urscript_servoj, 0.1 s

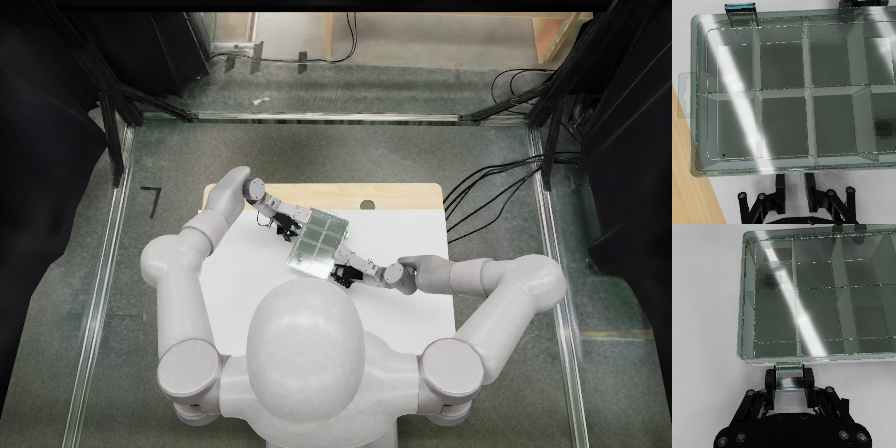R joints 66 42 -126 -97 62 -3 -5, 322 -24 24, 25 67 -69, 93 -37 -2, 26. L joints -66 19 106 -38 -29 -15 -61, 455 107 25, -18 -45 -88, -93 36 0, 18. Camera 2 -37 1374, 33 1 -94, 0 -100 -1
servoj([1.1436, 0.7268, -2.2016, -1.6970, 1.0840, -0.0451, -0.0954]) # right
rq_move(160) # right
servoj([-1.1483, 0.3231, 1.8459, -0.6683, -0.5047, -0.2693, -1.0639]) # left
rq_move(189) # left

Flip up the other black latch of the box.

servoj([1.2838, 0.6210, -2.1617, -1.7730, 1.2753, 0.3509, -0.1543]) # right
rq_move(205) # right
rq_move(188) # left
